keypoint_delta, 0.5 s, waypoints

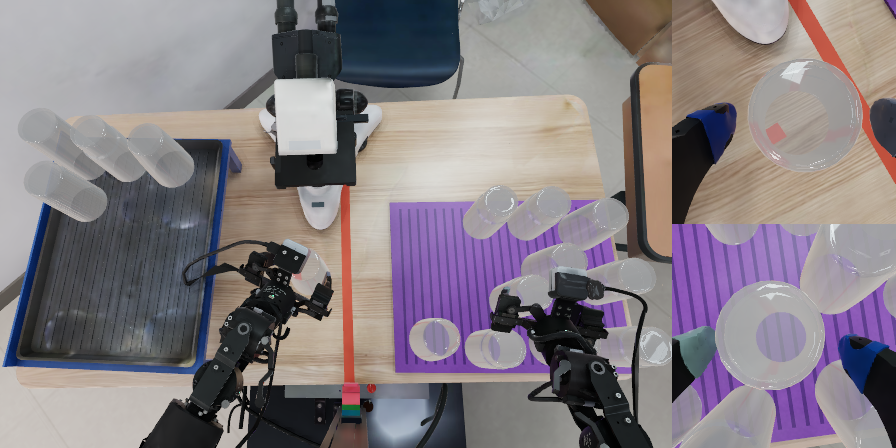R 295 740 90, 9 80 59, 99 1 -16, 82. L -90 759 152, 31 71 63, 89 0 -45, 83. Camera 868, -4 96 29, 100 5 0

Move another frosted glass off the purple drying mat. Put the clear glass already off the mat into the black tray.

R500501502496499502505497501 L500502500504500498496501502
